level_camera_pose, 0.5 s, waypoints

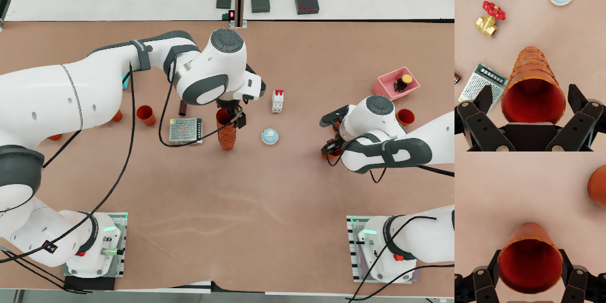R 399 1000 349, -1 100 0, 90 1 44, 68. L -7 808 399, 1 100 0, 59 0 -81, 88. Camera 1061, -1 95 32, 100 1 0
R600750337499600500590501544068 L498702350501600500559500419088

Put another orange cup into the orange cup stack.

R597738337499600501589501545028 L495691350501600500561499421089
